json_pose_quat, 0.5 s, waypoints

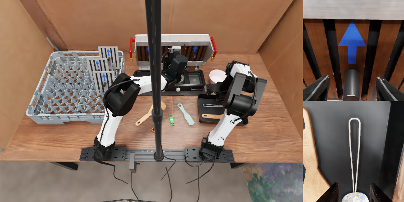R 300 -361 85, -1 3 -100, 100 -7 -1, 30. L 478 -91 237, 98 1 -21, 1 -100 0, 48. Camera -196 12 880, 52 1 -86, 1 -100 -1
{"right": {"position": [0.300, -0.361, 0.085], "rotation": [0.013, -0.731, -0.682, -0.008], "gripper": 0.030}, "left": {"position": [0.478, -0.091, 0.237], "rotation": [0.001, -0.778, -0.004, -0.628], "gripper": 0.048}}

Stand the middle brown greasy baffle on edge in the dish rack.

{"left": {"position": [0.480, -0.089, 0.230], "rotation": [0.000, -0.778, -0.002, -0.628]}}
